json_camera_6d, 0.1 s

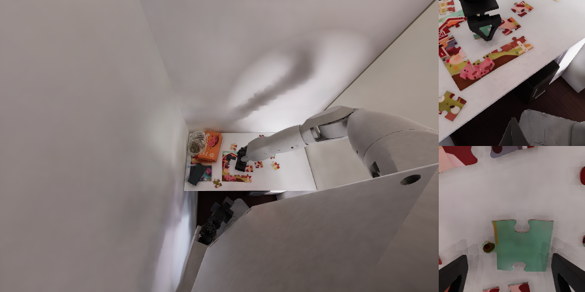R 148 139 998, 0 45 89, 29 -86 43, 68. L 49 296 747, 47 -29 83, 79 55 -26, 0. Base. Head -38 65. Camera 983, 0 -44 -90
{"right": {"position": [0.148, 0.139, 0.998], "rotation": [-0.957, -0.256, 0.133, 0.289, -0.856, 0.429], "gripper": 0.068}, "left": {"position": [0.049, 0.296, 0.747], "rotation": [0.385, -0.784, -0.488, 0.792, 0.552, -0.262], "gripper": 0.000}, "base": [0.000, 0.000, 0.000], "head": [-0.668, 1.131]}

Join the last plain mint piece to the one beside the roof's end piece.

{"right": {"position": [0.148, 0.138, 1.000], "rotation": [-0.956, -0.260, 0.135, 0.293, -0.856, 0.426], "gripper": 0.068}, "left": {"position": [0.049, 0.296, 0.747], "rotation": [0.386, -0.783, -0.489, 0.792, 0.553, -0.261], "gripper": 0.000}, "base": [0.000, 0.000, 0.000], "head": [-0.668, 1.130]}
